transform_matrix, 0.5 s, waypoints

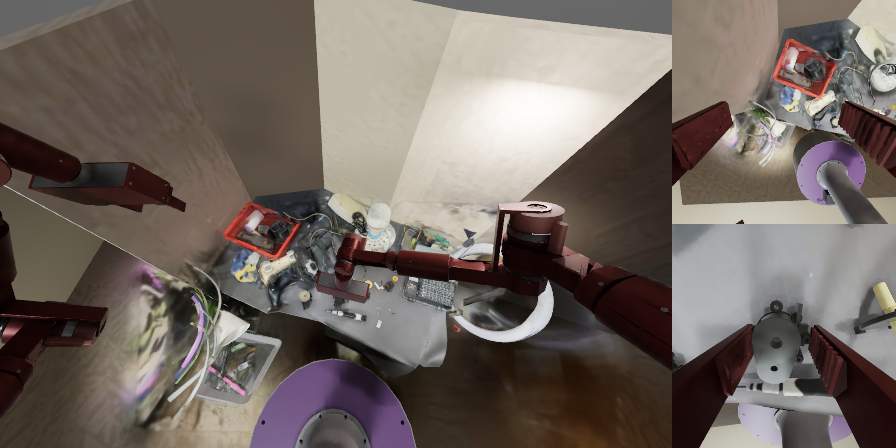R 471 -28 19, 1 -1 -100, -25 -97 0, 43. L 566 396 444, 31 -4 -95, -1 -100 4, 92. Base. Camera 262 -2 866, 52 -1 -85, 0 -100 1
right matrix: 0.969 -0.247 0.010 0.471 -0.247 -0.969 -0.006 -0.028 0.011 0.003 -1.000 0.019; gripper: 0.043
left matrix: 0.951 -0.006 0.309 0.566 0.005 -0.999 -0.036 0.396 0.309 0.035 -0.951 0.444; gripper: 0.092
base: 0.000 0.000 0.000

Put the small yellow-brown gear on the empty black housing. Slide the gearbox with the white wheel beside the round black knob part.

right matrix: 0.970 -0.242 0.010 0.472 -0.242 -0.970 -0.008 -0.030 0.012 0.006 -1.000 0.016; gripper: 0.054
